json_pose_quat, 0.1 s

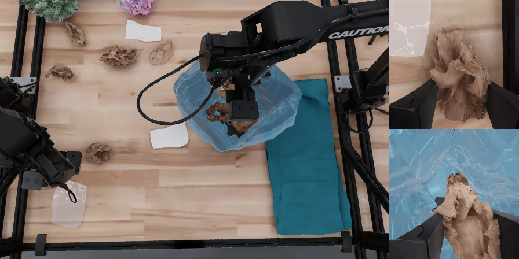R -29 -99 215, 2 21 -98, 100 0 2, 35. L -170 364 33, -18 22 -96, 10 97 21, 37. Camera -286 -10 875, 24 -1 -97, -2 -100 1
{"right": {"position": [-0.029, -0.099, 0.215], "rotation": [0.067, -0.703, -0.704, -0.080], "gripper": 0.035}, "left": {"position": [-0.170, 0.364, 0.033], "rotation": [0.093, -0.040, -0.989, -0.109], "gripper": 0.037}}

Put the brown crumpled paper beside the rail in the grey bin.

{"right": {"position": [-0.035, -0.102, 0.190], "rotation": [0.047, -0.716, -0.694, -0.055], "gripper": 0.000}, "left": {"position": [-0.170, 0.364, 0.032], "rotation": [0.092, -0.041, -0.989, -0.110], "gripper": 0.000}}
